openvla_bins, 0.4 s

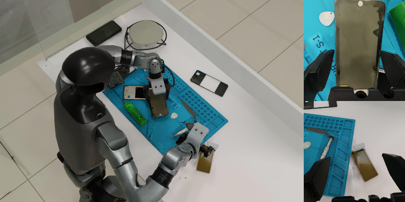R 166 141 1257, 46 -16 87, 79 52 -32, 79. L 21 -7 1465, 8 84 53, -98 15 -10, 69. Camera 1284, 0 -53 -85

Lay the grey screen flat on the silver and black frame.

128 128 128 128 128 128 249 92 105 135 123 82 48 168
